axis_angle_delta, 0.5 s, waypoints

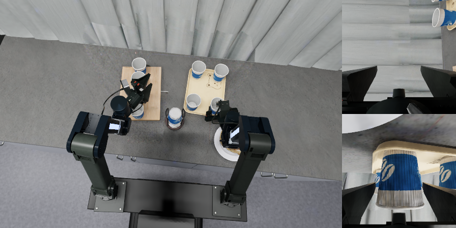R 434 -227 67, 85 16 -51, -19 98 0, 82. L 463 117 256, 86 -52 0, -1 -1 -100, 82. Camera 56 6 1002, 33 1 -94, 6 -100 1

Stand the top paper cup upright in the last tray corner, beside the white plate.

right position: -3.0 -0.7 3.2; rotation: -0.02 -0.93 -0.36 0.4; gripper: 8.3
left position: 0.0 0.0 0.0; gripper: 8.4
